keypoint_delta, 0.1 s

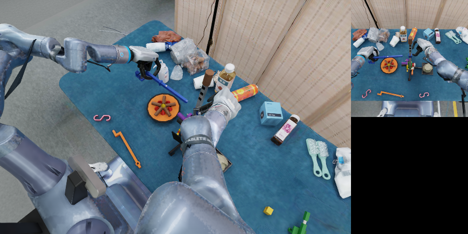R 96 566 342, -57 70 42, 69 14 71, 38, tips -9 93 120, -22 126 144, -24 79 88, -41 80 80, -57 82 66. L -90 634 505, 29 87 -40, 65 13 75, 8, tips -2 100 113, 19 110 144, 19 78 80, 37 82 73, 54 83 64. Camera 850, 0 89 46, 100 0 0

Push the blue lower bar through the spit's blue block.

R500500500503501503497499497t500500500i500500500r500500500l500500500 L515496493493498490503500504t500500500
